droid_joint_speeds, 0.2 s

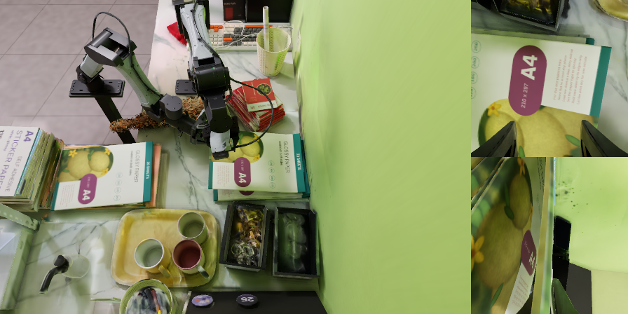R joints 58 130 62 59 -4 -93, 290 287 75, 45 88 -16, 4 16 99, 6. L joints 14 99 94 -64 -5 7, 383 320 189, 32 17 -93, 16 -98 -12, 45. Camera 828 345 1014, -45 0 -89, 0 100 0

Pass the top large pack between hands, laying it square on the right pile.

[-0.13, -0.36, -0.42, 0.09, -0.13, 0.04, 1.00, 0.09, -0.18, -0.11, 0.17, 0.33, -0.18, 0.52]
